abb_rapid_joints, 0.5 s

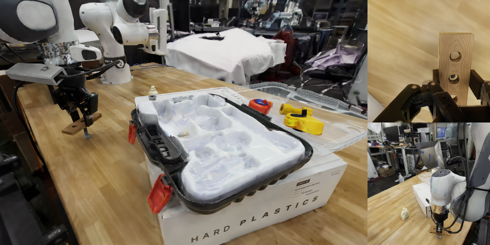R joints 20 14 3 -153 -2 168 3, 373 164 65, 0 0 -100, -35 94 0, 40. Camera 196 -368 330, 67 55 -50, 64 -77 0
MoveAbsJ [20.0,14.1,3.1,-153.4,-1.6,167.9,2.7], vmax, fine, tool0;
g_MoveTo 40.1;

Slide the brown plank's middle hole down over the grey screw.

MoveAbsJ [20.7,16.8,2.5,-152.5,-1.9,169.6,3.2], vmax, fine, tool0;
g_MoveTo 0.5;
